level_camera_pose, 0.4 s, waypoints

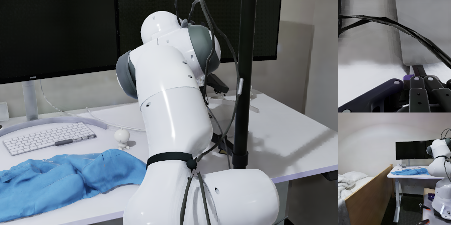R 80 554 1291, -3 100 8, 25 9 -96, 0. Camera 567, 0 36 93, 100 0 0
R520639573497600508525509404000

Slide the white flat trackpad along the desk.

R525637574496599516517516403000
